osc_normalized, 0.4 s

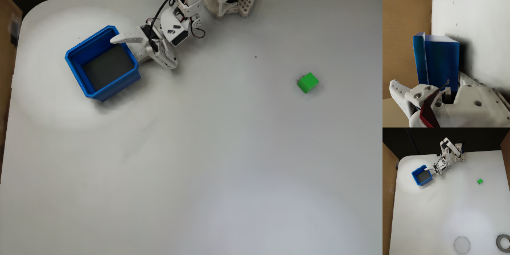R 121 -224 28, 45 -83 -34, -14 31 -94, 81. Camera 474 -108 610, -33 0 -94, 8 100 -3

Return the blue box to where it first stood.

[0.011, -0.016, -0.054, 0.408, 0.219, 0.003, -0.73]
